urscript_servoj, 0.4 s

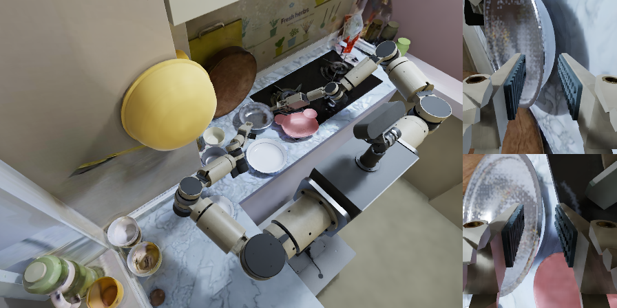R joints 1 66 136 98 8 -30 -14, 534 -173 61, 60 42 -68, -21 -74 -64, 25. L joints -7 78 22 -93 -52 24 35, 511 16 67, 43 -68 -60, -32 50 -80, 26. Camera -67 571 1070, 43 -33 -84, -61 -79 0
servoj([0.0192, 1.1487, 2.3759, 1.7188, 0.1329, -0.5222, -0.2482]) # right
rq_move(170) # right
servoj([-0.1215, 1.3659, 0.3861, -1.6188, -0.8990, 0.4164, 0.6147]) # left
rq_move(166) # left

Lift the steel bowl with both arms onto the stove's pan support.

servoj([-0.0134, 1.1718, 2.3870, 1.6746, 0.1268, -0.5138, -0.2464]) # right
rq_move(171) # right
servoj([-0.1024, 1.3994, 0.3973, -1.5697, -0.8965, 0.3986, 0.6175]) # left
rq_move(172) # left
